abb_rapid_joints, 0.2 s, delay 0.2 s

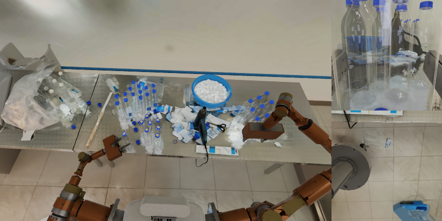R joints 18 19 23 -109 116 114 61, 358 -445 405, 4 -2 -100, 0 -100 2, 84. L joints 84 84 -91 -92 -120 50 92, 456 276 113, 44 -87 21, -90 -45 1, 53. Camera -82 0 1304, 56 1 -83, 4 -100 1
T_ROB_R: MoveAbsJ [17.9,19.2,23.4,-108.6,116.4,114.0,61.3], vmax, fine, tool0;
T_ROB_R: g_MoveTo 84.0;
T_ROB_L: MoveAbsJ [84.0,83.8,-91.0,-92.5,-119.7,50.2,92.4], vmax, fine, tool0;
T_ROB_L: g_MoveTo 52.8;

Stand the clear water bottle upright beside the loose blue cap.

T_ROB_L: MoveAbsJ [83.9,84.2,-91.2,-91.6,-119.9,50.9,93.1], vmax, fine, tool0;
T_ROB_L: g_MoveTo 46.3;
